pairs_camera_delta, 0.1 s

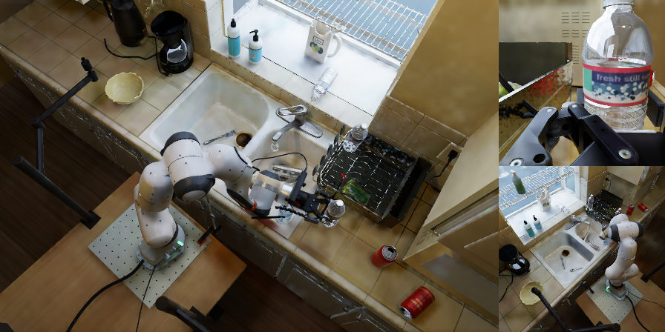R 328 184 1376, 90 36 -25, -44 80 -41, 64. Camera 1410, 1 -45 -89

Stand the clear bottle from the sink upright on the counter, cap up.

position x=+1 y=+4 z=+8 rotation rx=+0.1 ry=+0.1 rz=-0.3 grip=-40
